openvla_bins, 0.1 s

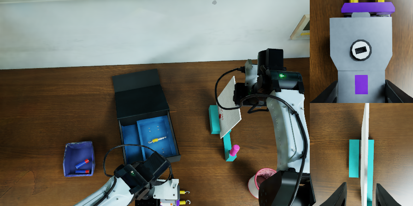R 275 -15 827, -10 12 99, 99 6 9, 30. L -5 293 830, 24 45 86, 2 88 -47, 44. Camera 941, -1 -47 -88

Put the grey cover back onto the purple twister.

128 128 128 128 128 128 75 127 129 128 128 128 128 81
